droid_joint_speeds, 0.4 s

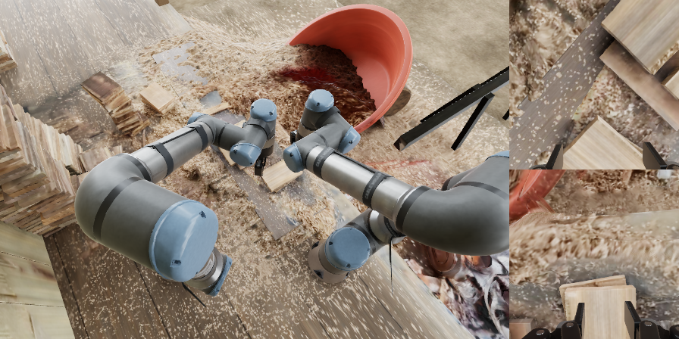R joints -56 -80 -132 -58 92 93, 370 -172 89, -1 4 -100, -86 -51 -1, 41. L joints -113 -89 -124 -57 88 -100, 329 -29 87, -2 -4 -100, 97 -25 -1, 78. Camera -181 16 984, 48 -2 -88, 1 -100 2

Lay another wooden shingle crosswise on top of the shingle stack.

[0.00, 0.01, -0.01, -0.01, 0.00, -0.03, 0.53, -0.03, 0.01, -0.01, 0.02, 0.02, -0.06, 0.11]
